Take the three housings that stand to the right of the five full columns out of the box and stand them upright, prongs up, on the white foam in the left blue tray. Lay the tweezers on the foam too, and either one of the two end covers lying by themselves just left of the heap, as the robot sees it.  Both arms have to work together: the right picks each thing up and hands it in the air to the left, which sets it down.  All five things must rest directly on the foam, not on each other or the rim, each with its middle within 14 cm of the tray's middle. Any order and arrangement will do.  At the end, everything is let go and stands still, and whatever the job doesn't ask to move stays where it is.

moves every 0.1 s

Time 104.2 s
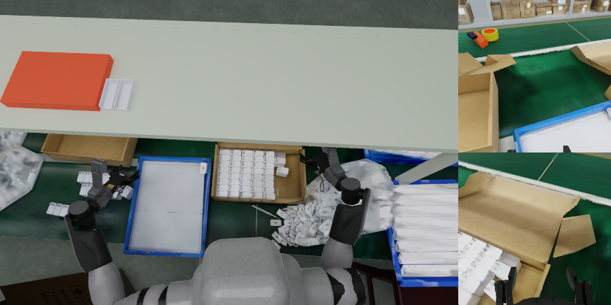C568 R574759358470558576593502535070e578751235 L391757339526557578595497469071e405736214

R494504499499503500494
R488507497499506500494
R469515492498513500479
R457523489496520499482
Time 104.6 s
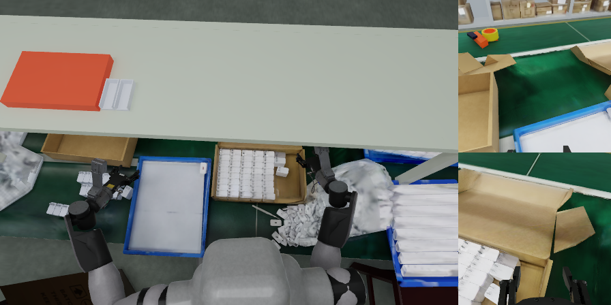C568 R570763356485560578598499520054e567753232 L391757339526557578595497469071e405736214

R442527487496521501470
R439528487496522502479
R446528489497515503483e482495481
R458533489496510500493
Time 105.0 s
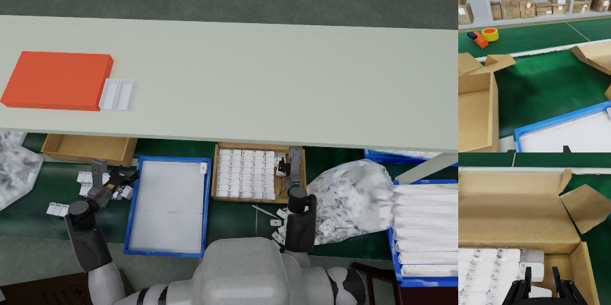C568 R552772353505563578600500494026e548752225 L391757339526557578595497469071e405736214

R468529491497504499500
R480519495
R493508498e509501499
R497504499e509502501
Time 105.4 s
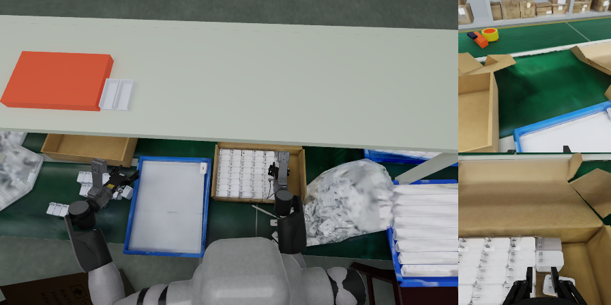C568 R545779351506564576600500492025e548751222 L391757339526557578595497469071e406736214

hold
hold
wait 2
R501503505 L506501499
R501507511 L512501499500502500500
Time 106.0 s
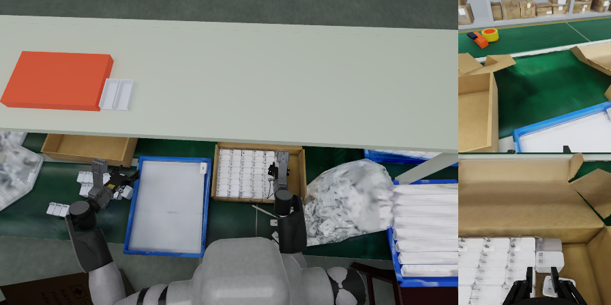C568 R545780352506564576600500492025e550752224 L392757339527557578595498469071e406736213

R503513520500500500492 L519503498501504500500
R504517526500500500492e517505526 L522503497501504500500
R504513521500501500493e521504523 L532505496501505500500
R504507515 L539506496501506501500
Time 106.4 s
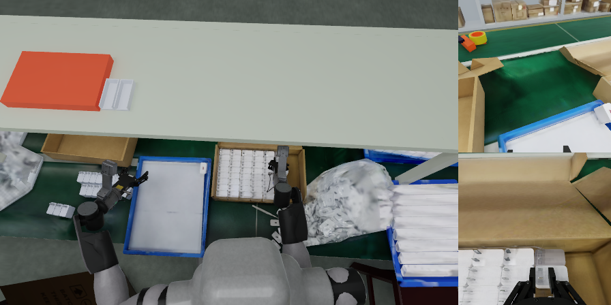C568 R546786360507564576600500491016e555753231 L402758338531556577593498464071e408737211

R500505507 L546507495501507501495
R500506502 L547506494501508500495
R500506500e518501503 L548506494502508500495
R500505500e521501504 L547507495502507500500
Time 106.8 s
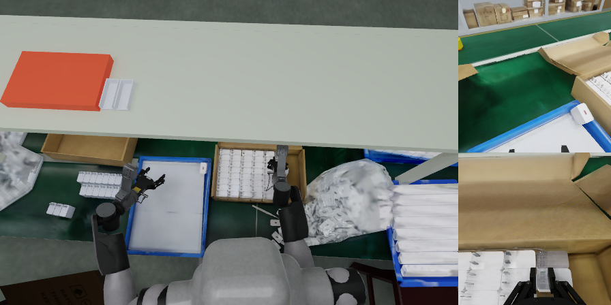C568 R546788361506564576600501491015e558754233 L420761336538554575589500454066e413739208

R502503501500499498484 L548507494501508500500
R500501502500499500484 L548506494501508500500
R500501501500500500493 L548505495502508501500
R500501500500500500494e513500504 L548506495502508500500
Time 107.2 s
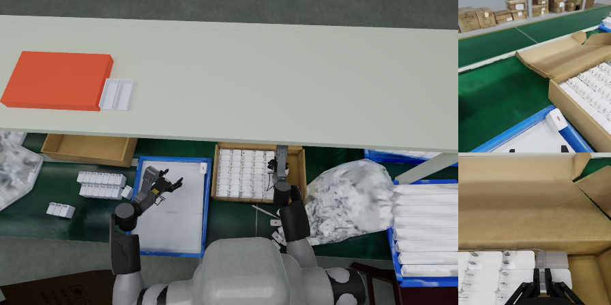C568 R546788362506564576600500491006e561754234 L439763334545553571584502445065e416741206

R502494500500500500494e515500505 L548506494501507500495
R503487499499499499494 L548506494501507500495
R505469500 L549505494502508500495
R507456501 L548505495502508500500
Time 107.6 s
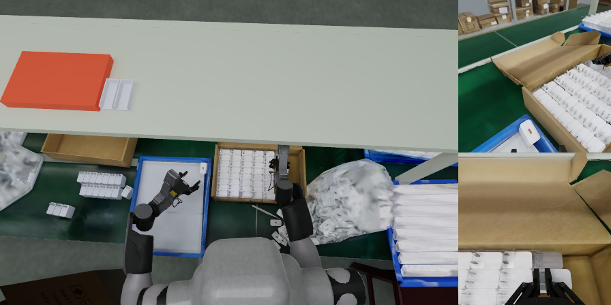C568 R547781361506566575600499492006e565753235 L457766332552552568578504437060e419743206

R500446497503497501494e508499507 L548504495502508500500
R491444491503493501494e513499507 L548503495502508500500
R472465480503484500494 L548503495502508500500
R453486472504478501494 L548503496502508500500
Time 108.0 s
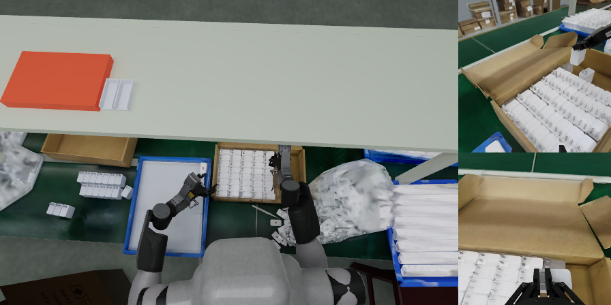C568 R539765356493563578600501508006e571753236 L475768330558551563571506430059e422745209

R446503464503475500494 L547503496502507500495
R446504463503474500494 L545504496501507500495
R448505465502475499494 L540504496501507500495
R450504466502476499494 L535504497501506500500
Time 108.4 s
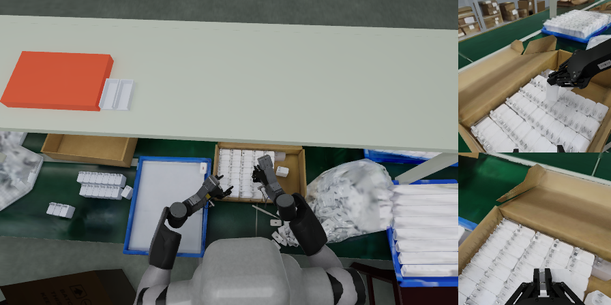C568 R517766342466560572591501542006e585749232 L492770328564551558564507423054e425747212

R458502472502480500494 L526503498501504500500
R466501477503484500494 L519501498
R477500486502489500494 L514501499501502500500
R485501490501493500494 L513502499
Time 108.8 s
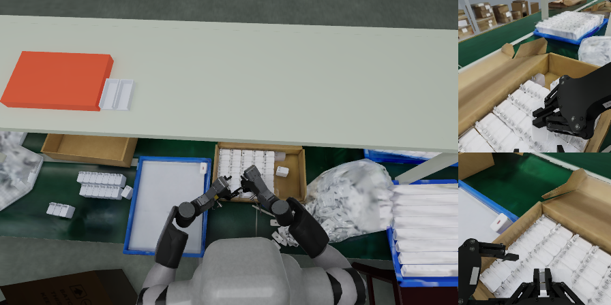C568 R505767334451558566580500559006e592746234 L499771328566550556561508421053e427748214

R494499497501497500494 L507501500
R497500498e504498504 L503500500
hold
hold
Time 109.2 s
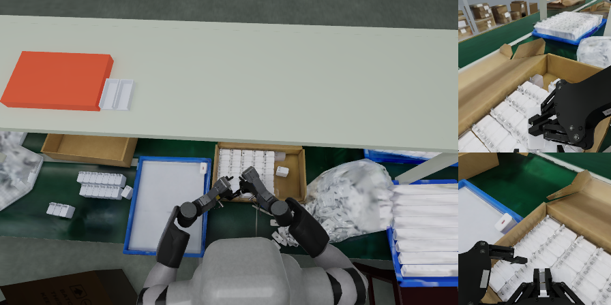C568 R504767333450558565579500561006e593745236 L501771327566550556561508421053e428748215

hold
hold
L504503504
L508506507
L513510511500501500490
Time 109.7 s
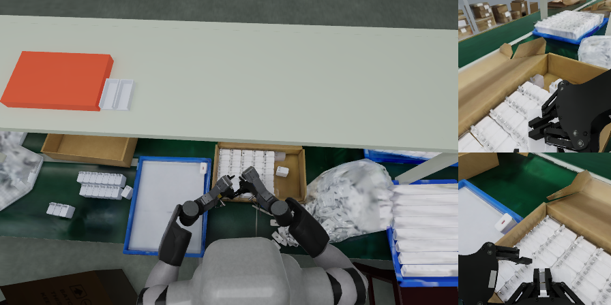C568 R504767333450557565579500561006e593745236 L503773329566550556561508421052e429749217

L517513514500501500490
L514510512500500500492
L510506508
L505503505
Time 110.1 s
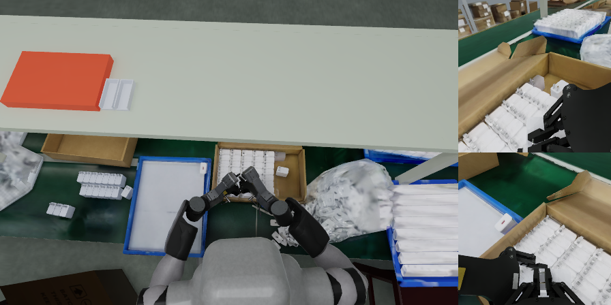C568 R504766333450557565579500561006e593745236 L507776333566550556561508421043e433750221

L503502503
Re504498504 L502501502500501500460
Re505497504 L502500501500501500460
L501499501501500499469
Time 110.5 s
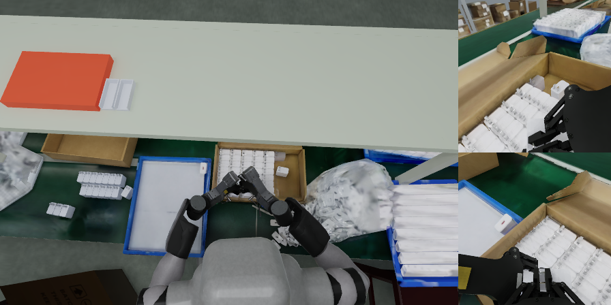C568 R504766333450557565579500561006e594745237 L508777334566550555560508421028e433751222

L501500500501500499472
R500501499499500500516 L501500499500500500472
R500501499499500500516 L500500499500500500472
R500500500500500500513
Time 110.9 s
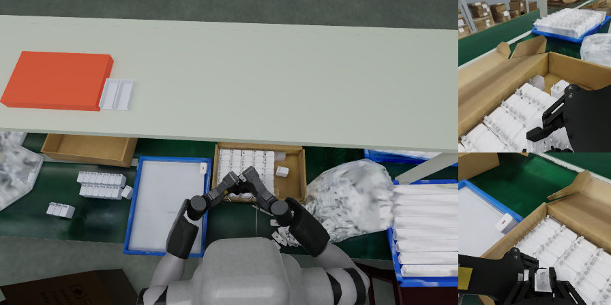C568 R504766333450558565579500561020e594745237 L508777334566550556560508421028e433751222

hold
hold
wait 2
R502493498
R504485495
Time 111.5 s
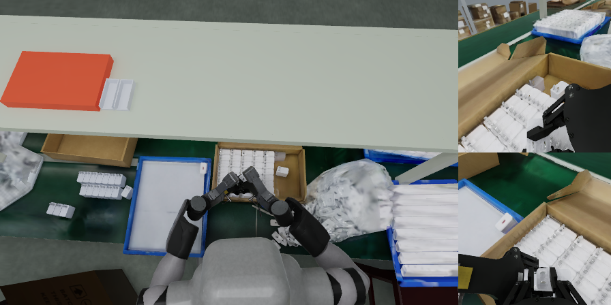C568 R504765332450558565579500561021e594745236 L508776334566550556560509421028e433751222

R511476496500503500500
R517471497500505501500
R523485507500510501500 L495498496
R529502516499515500500 L490494492
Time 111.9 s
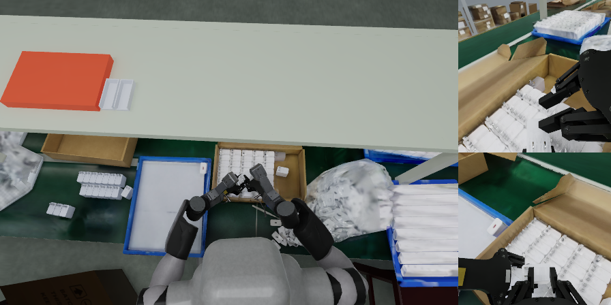C568 R512758333458559569585499552021e593746234 L507775334567549556560509421028e432750221

R530512519498516500500 L474487485
R530513519498516501500e489505494 L462482481499501500490
R531513519498517500500e488505497 L446487492498502500490
R531512519498517500500 L438494505498503500490
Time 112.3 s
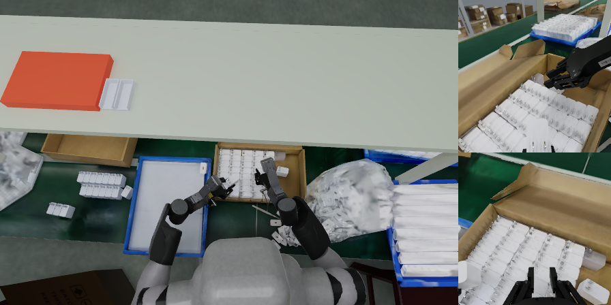C568 R525764341475561575595500531021e587748231 L492769328570549553557506418028e422746216

R529511520498516501500 L431498514499503501490
R530512520498516500500 L431499516498503500490
R531512520498517500500 L431506514498503500490
R530511520499517501500 L431512513498503500490
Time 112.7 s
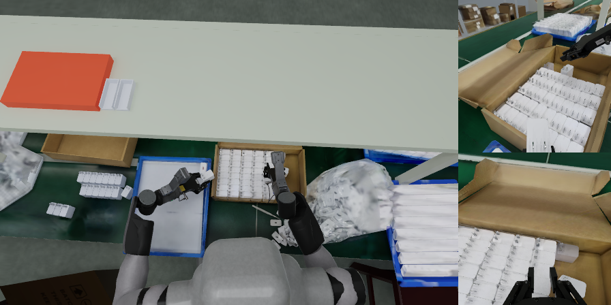C568 R537769349494563577600500509021e579751231 L466770333573549547552504415028e411741220

R526512519499515501500e486504509 L434523509498503500490
R523513518499513500500e490503511 L436529507498503500490
R516514516500508500500 L441534504497503500490e480484521
R508515514500505500500 L443533505497502500490e480483526
